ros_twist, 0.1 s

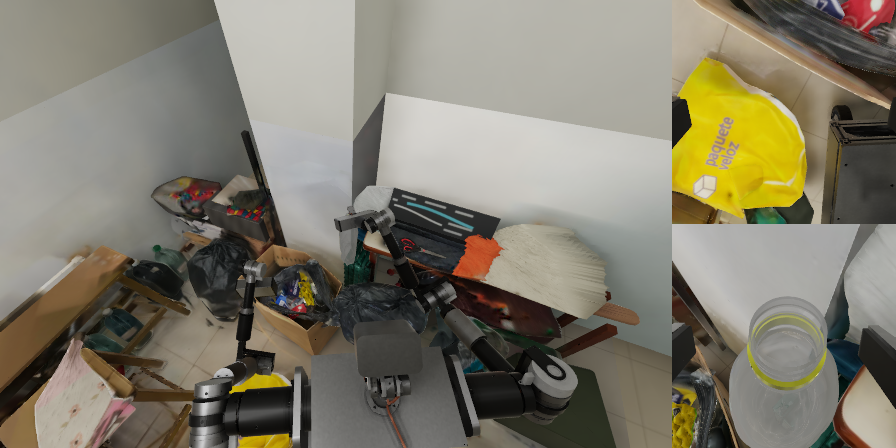R 694 12 563, 72 19 -67, 25 -97 -1, 67. L 464 407 298, -1 -4 -100, -1 -100 4, 82. Camera -88 80 1476, 63 -1 -77, -6 -100 -3

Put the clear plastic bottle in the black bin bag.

right_twist: {linear: {x: -0.006, y: 0.013, z: -0.004}, angular: {x: -0.01, y: 0.00, z: 0.03}}
right_gripper: {position: 0.058}
left_twist: {linear: {x: 0.000, y: 0.000, z: 0.000}, angular: {x: 0.00, y: 0.00, z: 0.00}}
left_gripper: {position: 0.082}
